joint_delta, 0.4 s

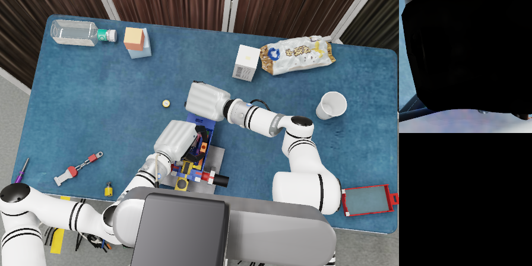R joints 94 -92 -36 -50 -84 59 19, 488 6 124, 18 -1 -98, 11 99 1, 31, tips -10 74 129, -9 128 136, -15 88 81, -33 87 76, -52 92 73. L joints -42 -105 -39 -122 17 72 70, 364 -10 155, -6 -65 -76, 100 -8 -1, 24, tips -7 75 137, -6 122 144, 6 89 89, 23 90 84, 42 97 82. Camera 197 -20 1105, 21 3 -98, 13 -99 0

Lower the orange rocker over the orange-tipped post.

R500500500500500500500486t500499500i500499500r500500500 L501499501500501500500515t500499500i500501500
